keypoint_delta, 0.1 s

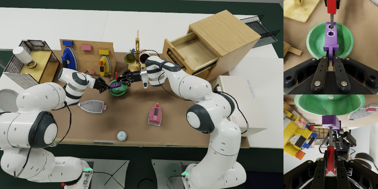R -153 896 606, -97 26 -2, 2 0 -100, 16. L -233 971 587, 64 74 19, 29 0 -96, 9. Camera 1046, 1 88 48, 100 -1 0

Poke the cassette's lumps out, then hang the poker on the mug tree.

R498513503500501484499501515 L500498500497500510502500494
